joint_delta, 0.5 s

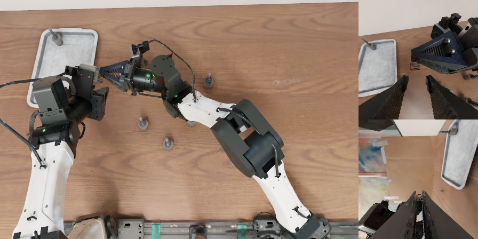R joints 42 137 91 47 -36 91, 411 245 180, 21 98 1, 1 1 -100, 14. L joints 11 73 47 -16 22 17, 362 260 176, 74 -22 -63, -28 -96 1, 31. Camera 24 24 895, 33 3 -94, -1 -100 -3

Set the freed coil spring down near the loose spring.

R500500500500500500494 L486538537520485488499
